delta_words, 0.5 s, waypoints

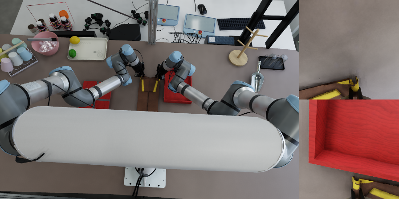R 83 1415 785, -35 94 2, 15 7 -99, 11. L -27 1414 797, 34 94 -6, 37 -7 93, 11. Camera 1443, 2 92 39, 100 -2 0

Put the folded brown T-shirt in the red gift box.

R left 4 up 187 near 61 tipnear 2 cw 7 tipright 13 close 10 L left 2 up 186 near 66 ccw 11 tipleft 13 close 11
